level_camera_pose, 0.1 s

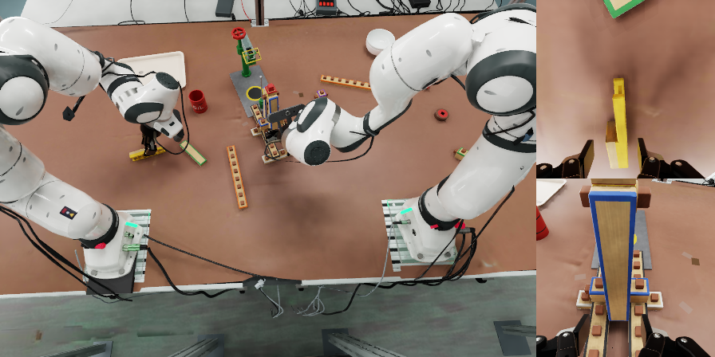R 30 916 583, -25 70 66, 93 0 36, 58. L -468 984 544, -47 86 -17, 30 -2 -95, 50. Camera 1030, -1 92 39, 100 1 0
R507729396475570566593500536058 L383746386453586483530498405050

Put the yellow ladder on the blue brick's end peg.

R507729396475570567593500536057 L381749385453587484532500405050
